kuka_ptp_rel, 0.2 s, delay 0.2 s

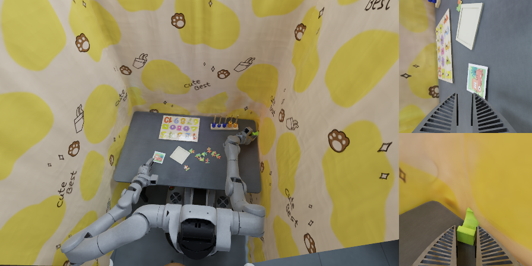R joints -54 9 5 -59 14 -21 -51, 741 -378 24, 59 -61 -53, -72 -69 0, 32. L joints 157 59 -25 -138 35 24 -4, 423 341 75, 86 -9 -50, -49 6 -87, 24. Camera -159 3 1384, 54 2 -84, 8 -100 2

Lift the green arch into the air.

R: PTP_REL {A1 -0.48, A2 0.33, A3 -0.14, A4 -1.92, A5 -0.01, A6 -1.27, A7 -0.57}
R: GRIP(25.9)
L: GRIP(48.6)
